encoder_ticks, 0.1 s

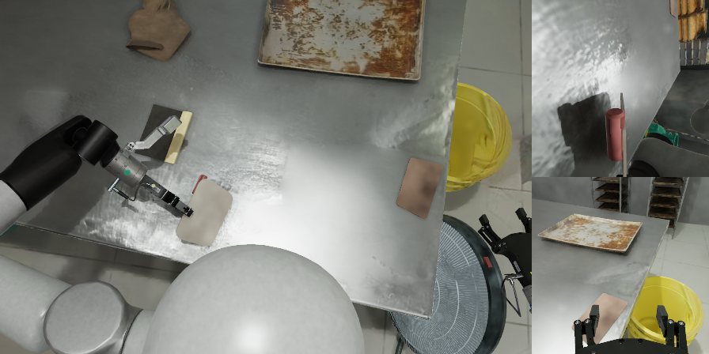R joints -19 23 60 -115 16 36 71, 361 -434 205, 88 38 -28, 40 -92 1, 69. L joints -71 78 96 -98 -84 65 -54, 248 220 68, -28 -77 -57, -19 -53 82, 3. Camera 119 -2 1009, 26 6 -96, 23 -97 0
1831,2315,2736,743,2229,2455,2851,69,1246,2931,3140,935,1097,2786,1428,3

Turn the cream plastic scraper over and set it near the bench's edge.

1831,2315,2736,743,2229,2455,2851,69,1245,2933,3138,934,1093,2785,1425,0
